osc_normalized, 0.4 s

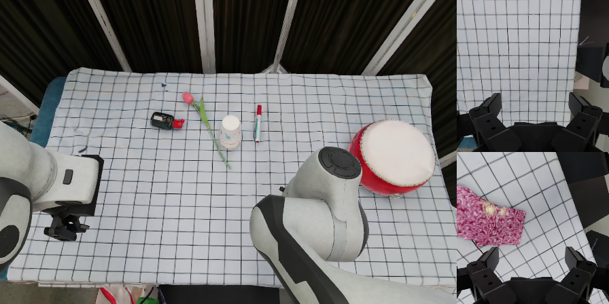R 323 -165 140, -18 11 -98, -88 43 21, 85. L 330 252 313, 0 0 -100, -100 -2 0, 85. Camera 226 -22 865, 38 -1 -93, 3 -100 2

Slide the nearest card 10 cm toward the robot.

[-0.021, 0.118, -0.253, 0.029, 0.069, -0.159, -1.00, 0.000, 0.000, 0.000, 0.000, 0.000, 0.000, -1.00]
